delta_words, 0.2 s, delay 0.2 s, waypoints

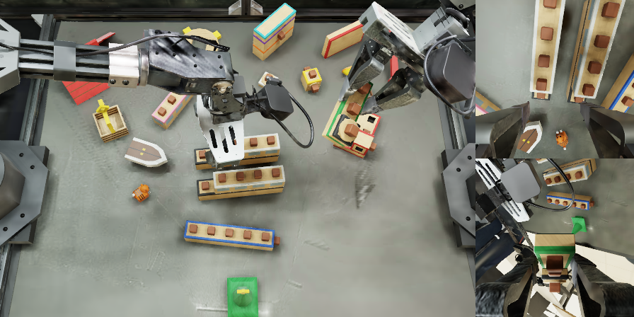R 155 532 303, -59 73 -34, 81 52 -28, 31. L -41 730 326, -5 100 -3, 25 -2 -97, 54. Camera 839, 0 92 38, 100 0 0

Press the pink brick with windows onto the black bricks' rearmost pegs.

R right 0 cw 1 close 31 L left 30 up 21 away 53 tipnear 3 ccw 12 tipleft 3 open 1
